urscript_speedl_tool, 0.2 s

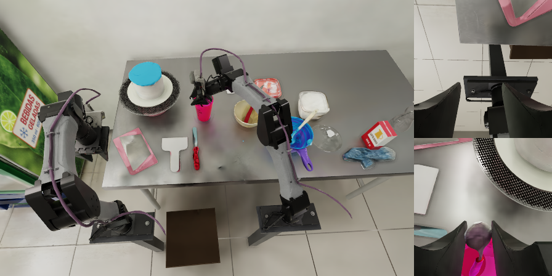R -63 746 640, -91 40 -10, -19 -19 96, 29. L -380 710 349, -1 99 13, 100 0 7, 50. Camera 890, 0 86 52, 100 0 0

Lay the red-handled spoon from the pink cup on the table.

speedl(in_tool([0.026, -0.001, -0.005, 0.01, 0.02, -0.03]), a=5) # right
rq_move(255) # right
speedl(in_tool([0.000, 0.000, 0.000, 0.00, 0.00, 0.00]), a=5) # left
rq_move(109) # left
